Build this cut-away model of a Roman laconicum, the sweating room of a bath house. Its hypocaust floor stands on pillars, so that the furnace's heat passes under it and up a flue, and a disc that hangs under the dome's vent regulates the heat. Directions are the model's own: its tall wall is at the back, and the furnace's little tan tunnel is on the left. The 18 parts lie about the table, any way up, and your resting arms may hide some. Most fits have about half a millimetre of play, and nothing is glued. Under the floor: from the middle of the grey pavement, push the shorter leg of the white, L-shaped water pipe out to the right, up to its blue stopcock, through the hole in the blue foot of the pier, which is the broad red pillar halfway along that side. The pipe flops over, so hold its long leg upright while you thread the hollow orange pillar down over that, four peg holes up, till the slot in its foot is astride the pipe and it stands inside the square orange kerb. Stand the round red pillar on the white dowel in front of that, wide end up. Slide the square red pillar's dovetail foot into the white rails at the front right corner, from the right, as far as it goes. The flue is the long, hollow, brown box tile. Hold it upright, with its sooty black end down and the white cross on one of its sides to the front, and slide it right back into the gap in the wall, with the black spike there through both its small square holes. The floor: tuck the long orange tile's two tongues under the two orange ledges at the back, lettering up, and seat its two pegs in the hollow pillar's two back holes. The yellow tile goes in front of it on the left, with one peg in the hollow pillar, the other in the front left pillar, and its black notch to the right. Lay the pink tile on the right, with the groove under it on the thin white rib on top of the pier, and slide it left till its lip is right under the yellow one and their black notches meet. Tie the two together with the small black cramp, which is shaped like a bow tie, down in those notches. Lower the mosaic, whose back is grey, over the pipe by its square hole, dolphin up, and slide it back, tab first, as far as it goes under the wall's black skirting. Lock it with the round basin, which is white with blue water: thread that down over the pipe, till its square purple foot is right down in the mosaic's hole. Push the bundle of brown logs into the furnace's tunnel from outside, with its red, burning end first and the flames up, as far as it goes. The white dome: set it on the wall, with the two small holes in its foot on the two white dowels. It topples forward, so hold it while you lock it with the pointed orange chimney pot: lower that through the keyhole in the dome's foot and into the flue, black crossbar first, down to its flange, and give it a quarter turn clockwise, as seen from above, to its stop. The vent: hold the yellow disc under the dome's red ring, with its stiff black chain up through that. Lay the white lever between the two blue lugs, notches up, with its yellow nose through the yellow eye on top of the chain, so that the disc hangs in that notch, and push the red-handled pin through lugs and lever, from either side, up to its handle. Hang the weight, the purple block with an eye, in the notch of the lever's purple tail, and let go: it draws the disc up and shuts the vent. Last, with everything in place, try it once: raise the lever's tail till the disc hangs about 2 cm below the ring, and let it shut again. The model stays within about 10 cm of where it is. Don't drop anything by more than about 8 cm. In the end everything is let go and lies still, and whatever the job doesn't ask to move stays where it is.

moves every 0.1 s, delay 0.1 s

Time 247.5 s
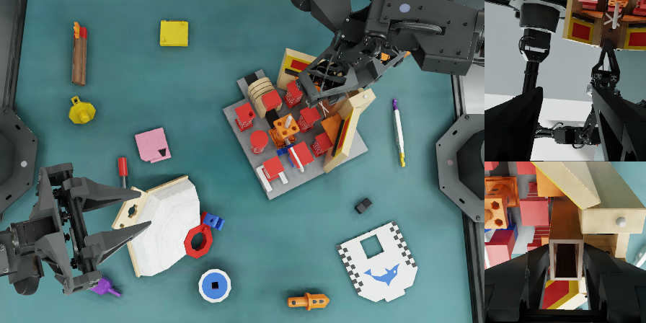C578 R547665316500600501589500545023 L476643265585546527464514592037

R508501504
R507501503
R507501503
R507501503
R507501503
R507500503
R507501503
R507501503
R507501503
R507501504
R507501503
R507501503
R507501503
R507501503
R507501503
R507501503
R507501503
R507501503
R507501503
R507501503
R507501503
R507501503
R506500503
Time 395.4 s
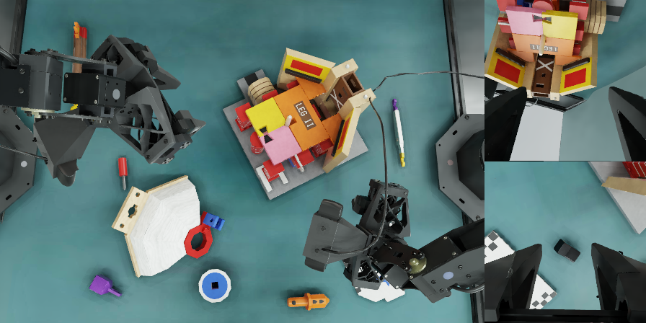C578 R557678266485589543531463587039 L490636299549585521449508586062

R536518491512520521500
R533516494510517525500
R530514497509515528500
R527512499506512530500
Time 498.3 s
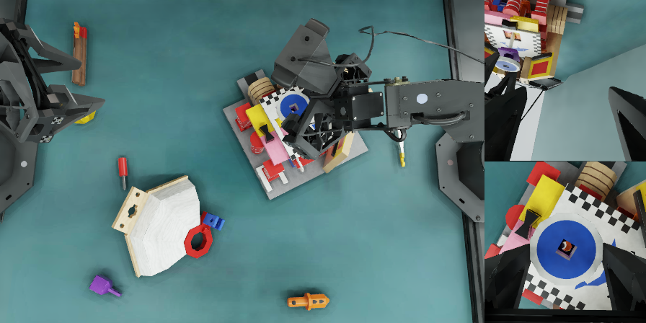C578 R529661308460587528555498584053 L458631303558578524446515583062

R499501498
hold
hold
hold
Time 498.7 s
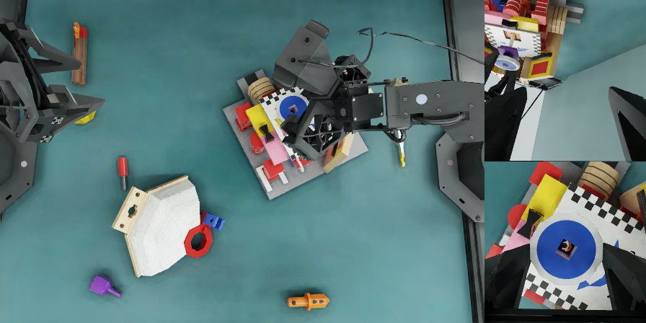C578 R529662307459587527555499584053 L458631303558578524446515583062

hold
R499499498
R499499498
R499501498
R500505499
R500506499
R500506499
R500506500
R499506500
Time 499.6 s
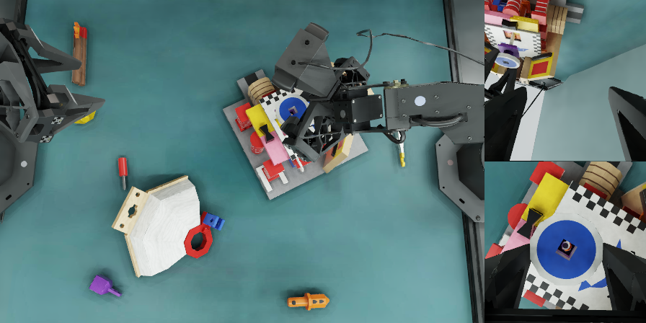C578 R529663307459587527554499584053 L458631303558578524446515583062

R500508499
R500509499
R500509499
R500509499501499499490
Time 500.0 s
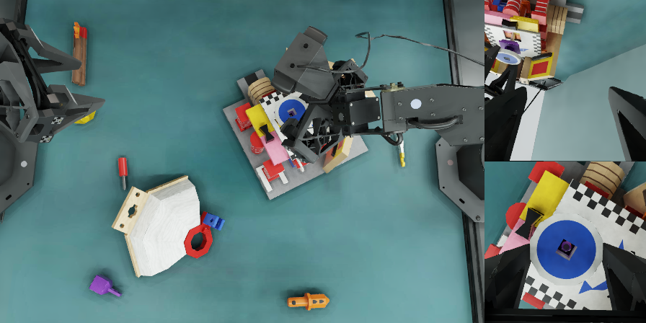C578 R529666307459587527554500584053 L458631303558578524446515583062

R501509499
R501508499
R501507498
R501505499
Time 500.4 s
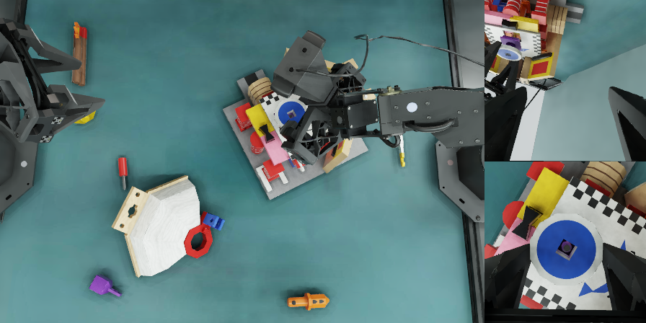C578 R529668307459587527554499584053 L458631303558578524446515583062

R501504498
R501503499
R501502499
R500502499
hold
R501502499
R501502499
R500502499
R500502499
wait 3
R499500498500499500490
R498499497500499501490
R499501498
R501505497
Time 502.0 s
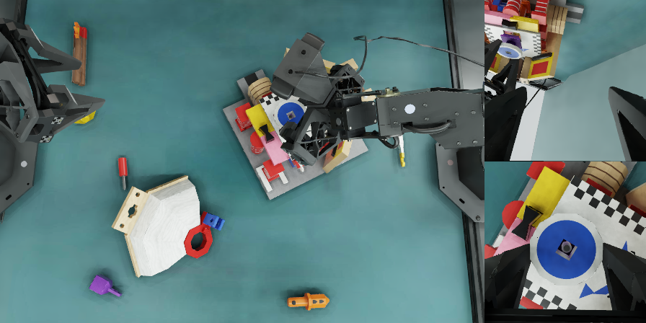C578 R529669307459587527553499585053 L458631303558578524446515583062

R501504498
R500504498
R500505498
R500505499
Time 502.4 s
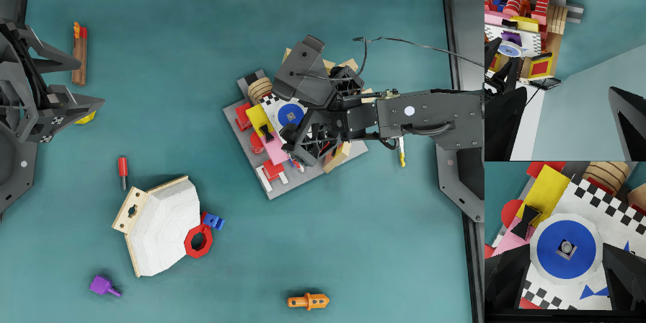C578 R529670307458587527553499585053 L458631303558578524446515583062

R500505499
R500505499
R501506500
R501505500
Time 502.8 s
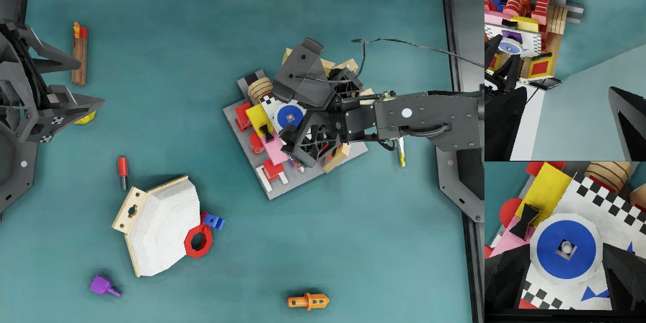C578 R529671307458586527553500585053 L458631303558578524446515583062

R501506500
R500500500500500500490
hold
hold
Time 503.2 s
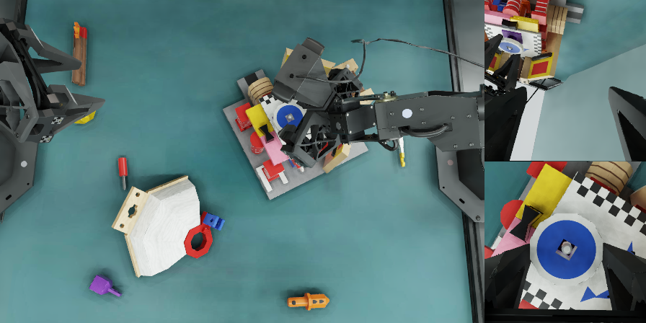C578 R528671307457586527553500585053 L458631303558578524446515583062

hold
R500501499500500500514
R500500499500500500511
R500500500500500500508
hold
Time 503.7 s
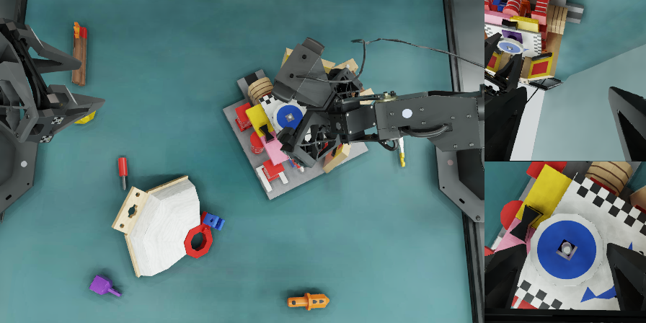C578 R528671307457586527553500585063 L458631303558578524446515583062

hold
hold
R505491496 L500504503495492499487
R510482494 L499508506490484498487
R511471492501497501500 L499515510485475497492
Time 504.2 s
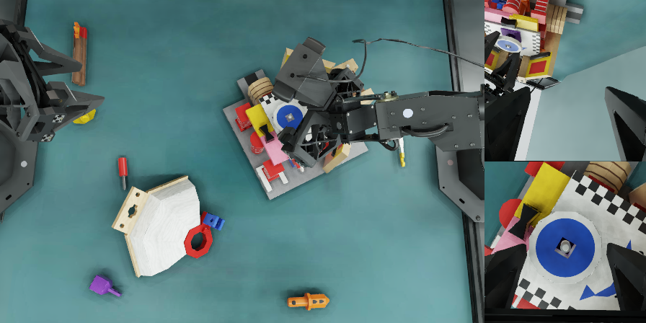C578 R530670307458587527554500584063 L459631304558578524440521577050

R512466492503495501500 L498519513482469497500
R508459498510485502500 L497522514481466497500
R505453505516476502500 L496521515481465496500
R503449509521472503500 L495521514482465496500
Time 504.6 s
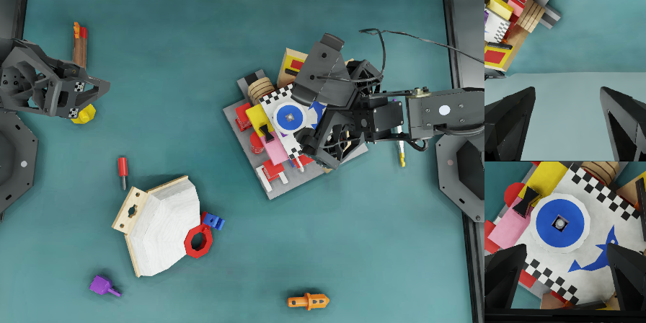C578 R534658306454584528538490592063 L458638308551582527417539540049

R503448512523472503500 L494520514483465495500
R502456512520478503500 L493521514483465495500
R502464511516484503500 L493520514483465495500
R500477507509491502500 L492520513484465495500
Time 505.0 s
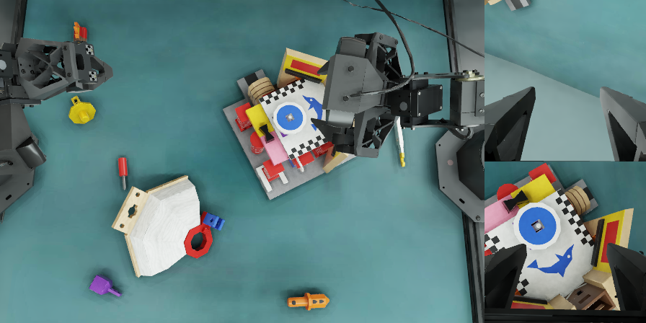C578 R536645309443576531508467594063 L456644313544585530413548491049

R498485504504497502500 L491520513484464495500
R497491502 L491520512485464495500
R497491501 L490520512486463494500
R496491501 L490519511486463494500
